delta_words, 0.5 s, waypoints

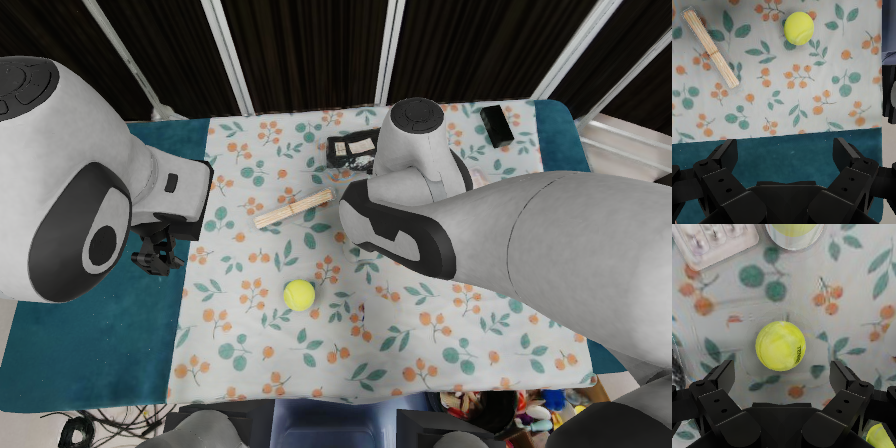R 100 733 309, -1 100 0, -8 0 -100, 85. L -235 531 191, -2 100 3, -10 3 -99, 85. Camera 851, -1 93 36, 100 1 0

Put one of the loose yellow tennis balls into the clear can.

R left 2 down 58 away 3 tipaway 0
